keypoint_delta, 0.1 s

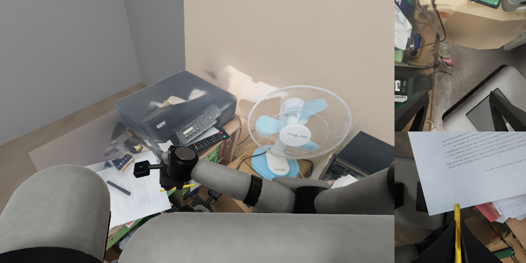R -85 594 301, -23 97 -11, -12 8 99, 5. L 56 762 286, 31 87 39, 76 1 -65, 65. Base. Camera 769, 1 73 68, 100 -2 0

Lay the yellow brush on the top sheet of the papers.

R482498502500499502501499491 L500500500503500497496500503 B500500500
